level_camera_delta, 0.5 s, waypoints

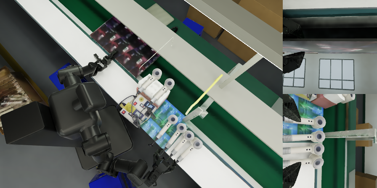R 189 1264 -16, 57 57 59, 73 -1 -68, 95. L -242 1517 927, 70 12 71, 8 -99 9, 29. Camera 1559, -1 95 31, 100 1 0

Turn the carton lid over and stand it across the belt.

L447499447500499500501
